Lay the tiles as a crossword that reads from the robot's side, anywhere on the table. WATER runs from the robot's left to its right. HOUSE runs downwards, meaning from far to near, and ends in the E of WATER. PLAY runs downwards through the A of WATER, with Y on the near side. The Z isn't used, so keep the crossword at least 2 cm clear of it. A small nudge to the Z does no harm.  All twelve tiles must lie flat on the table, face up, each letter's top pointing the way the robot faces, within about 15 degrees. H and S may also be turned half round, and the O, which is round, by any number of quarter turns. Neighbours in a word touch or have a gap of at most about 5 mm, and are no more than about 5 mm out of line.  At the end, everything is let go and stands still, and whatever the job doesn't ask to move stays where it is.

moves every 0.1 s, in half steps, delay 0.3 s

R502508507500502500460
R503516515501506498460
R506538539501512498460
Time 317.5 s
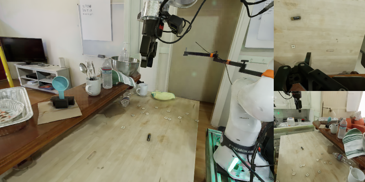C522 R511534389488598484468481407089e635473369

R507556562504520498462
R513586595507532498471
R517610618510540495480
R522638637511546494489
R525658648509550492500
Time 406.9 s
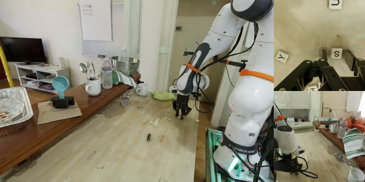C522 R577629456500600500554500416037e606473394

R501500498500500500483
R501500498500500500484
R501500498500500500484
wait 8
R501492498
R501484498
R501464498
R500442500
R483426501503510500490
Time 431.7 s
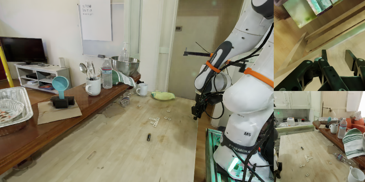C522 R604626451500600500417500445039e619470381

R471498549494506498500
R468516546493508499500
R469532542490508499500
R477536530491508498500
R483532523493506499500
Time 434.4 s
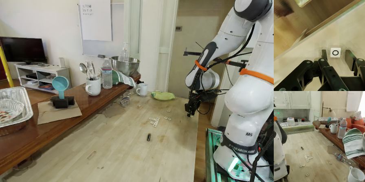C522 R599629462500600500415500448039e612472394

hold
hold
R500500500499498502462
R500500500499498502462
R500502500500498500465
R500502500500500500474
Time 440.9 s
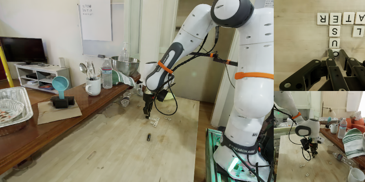C522 R525628453501600499460500408017e586479401

hold
hold
hold
R497496500
R497496500
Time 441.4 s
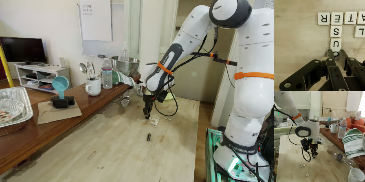C522 R524629453500600500460500408017e586480402

R497496500
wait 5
R501498498500500500522
R501498498500500500522
R501496498500500500522
R501494498500500500513
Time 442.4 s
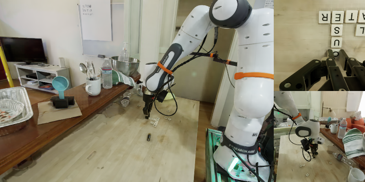C522 R524629454500600500460500408017e586480402

R501492498
R501488498
R503482500
R504480498
R510466498498502499500
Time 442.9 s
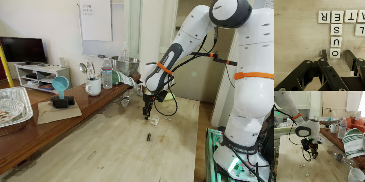C522 R524629454500600500460500408039e586480401

R517456496497504497500
R538450496497512497500
R555450497497520500500
R586464495497532500500
R611482490497542500500
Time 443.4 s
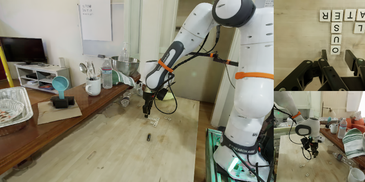C522 R524625454500600500460500408039e588478400

R627502488497548500500
R630516488496550502500
R610526489499544504500
R587530491500538506500
R557526489502530504500
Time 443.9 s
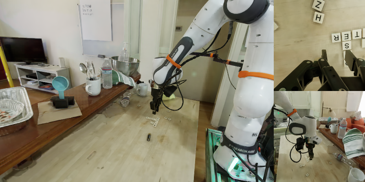C522 R540621456502600499444501417039e596475396

R535520490502522504500
R515510492502516504500
R507504495502512504500
R503502497502510504500
R503502497502510504500
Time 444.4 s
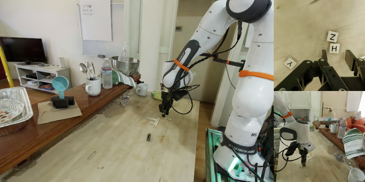C522 R554626456502600499432500427039e599474395

R503502497502510504500
R503502497502508504500
R504502495500506503500
R503500497
hold
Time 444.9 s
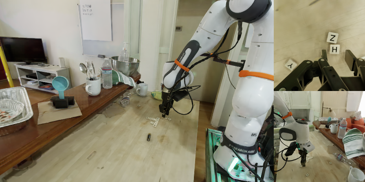C522 R554626456501600499430500429039e600474395

R497496497
R497496497
R497498497
hold
hold
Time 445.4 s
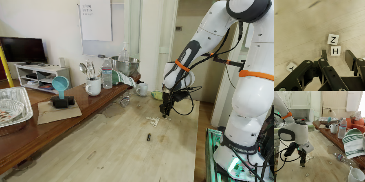C522 R555626455500600499428500430039e600474395

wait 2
R502506501
R500514503
R500518503
R500520503
R500522503
R500522503
R497518503
R497516503
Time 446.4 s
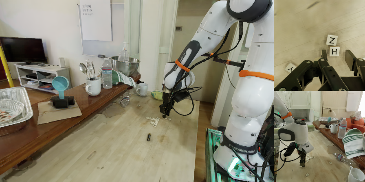C522 R555627455500600499428500431039e600474395

R496512505
R498512506
R498512506
R498510506
R498508506
R498504506
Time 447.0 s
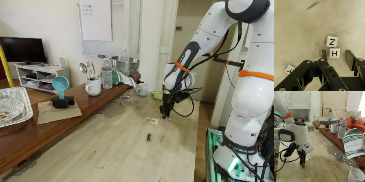C522 R555628455500600499428500431039e599474396

R496500505
R496498505
R497498503
hold
hold
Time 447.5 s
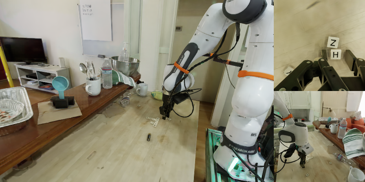C522 R555629455500600499428500431039e598475397

hold
hold
R501500498500500500462
R501500498500500500462
R501500498500500500465
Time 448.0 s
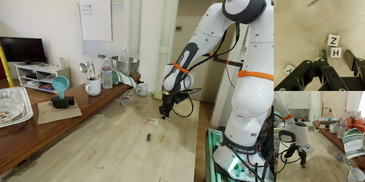C522 R554629455500600500429500430039e598475397

R501500498500500500474
R501500498500500500483
R501500498500500500484
R501494498500500500484
R501488498
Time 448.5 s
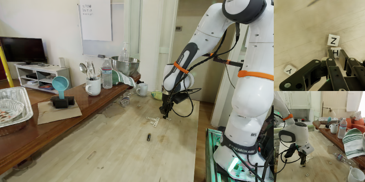C522 R554629455500600500429500430017e598475397

R501470498
R501452498
R491438498500498500490
R484426497498494499490
R459436496498486499490
R437448496498478499490
R405472497500468497490
R379492499500462497490
R370516501500460497490
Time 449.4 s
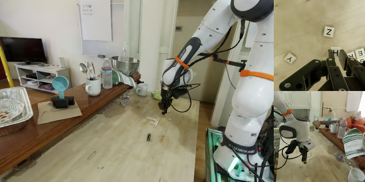C522 R550621456499600499431499428017e601473393

R366536506498460496490
R387548508497464495490
R405552513497470495490
R436542513497480495490
R459530514498486496490
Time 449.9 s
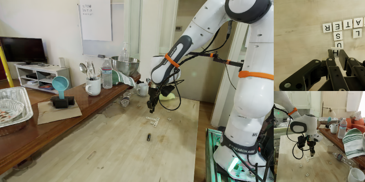C522 R529620455498600500449499414017e594475395

R477514512500492497490
R489504509
R495496506
R496494505
R497494503
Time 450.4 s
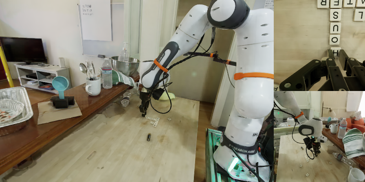C522 R518627456499600499459498409017e584481402

R497494503
R499496502
hold
hold
R504498501
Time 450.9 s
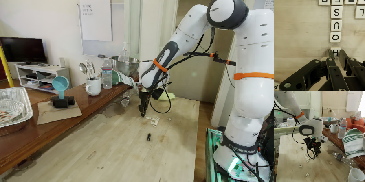C522 R518626456499600499460499408017e584481402

R504500501
hold
hold
hold
R502506501
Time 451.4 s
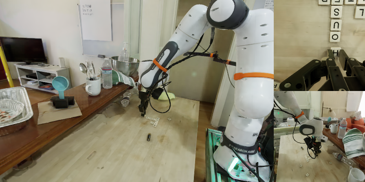C522 R518626456500600499461499408017e584481402

R502512501
R502516501
R500518503
R503516503
R503514503
R503510503
R505508504
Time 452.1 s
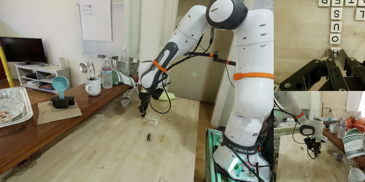C522 R518627456501600498461499408017e583481403

R503506503
R503506503
R503506503
R503506503
R503506503
R502506501
R500504503
R499504502
hold
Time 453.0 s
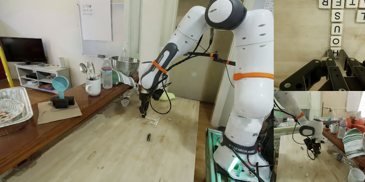C522 R519628456501600498461499408017e583482403

hold
hold
hold
R500498500501502498522
R500498500501500498522
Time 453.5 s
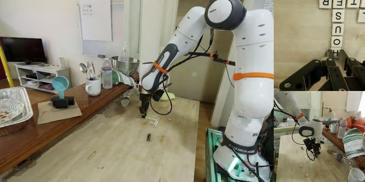C522 R519629456500600499460499408017e583482403

R500496500500500500522
R498494499500500500513
R498490499
R498486499
R498482499
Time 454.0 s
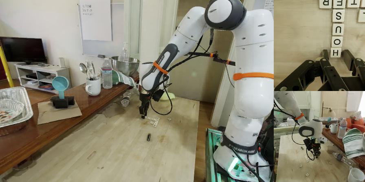C522 R519629456500600500460500408037e583482403

R498476499
R498458499
R500444497
R500436506498504499500
R501432514497508497500
R497444540495518496500
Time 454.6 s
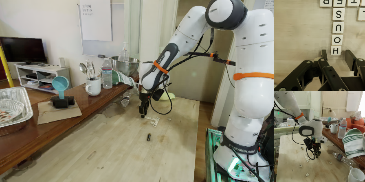C522 R518627457499600500460500408039e583481403

R493456563495526496500
R485478598495538496500
R476498622494546498500
R469522634493550496500
R463542637491550498500
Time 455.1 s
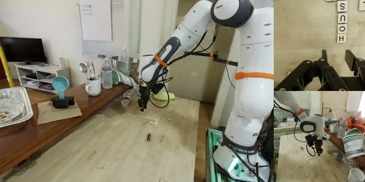C522 R518618464499600502452501412039e586480402

R462552618491544498500
R462556596490538499500
R468544562490526499500
R471530536490518499500
R477514514492510501500
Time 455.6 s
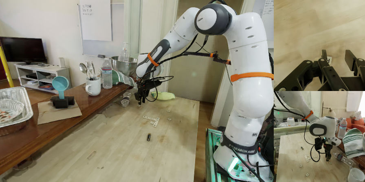C522 R516621487500600504429503430039e579487411

R482502503490506502500
R485496495490504502500
R490494494490504502500
R491494492492502501500
R491496492492502501500
